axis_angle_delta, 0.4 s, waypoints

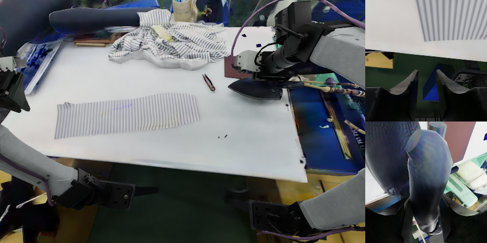R 468 -254 128, 49 0 -87, 87 2 49, 36. L 233 588 154, -1 -1 -100, 21 -98 1, 27. Camera 52 -1 548, 41 10 -91, 12 -99 -5

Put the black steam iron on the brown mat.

right position: 1.5 0.3 1.9; rotation: 0.21 -0.98 0.01 5.7; gripper: 0.0
left position: 0.0 0.0 0.0; rotation: 0.80 -0.53 0.30 0.1; gripper: 2.8
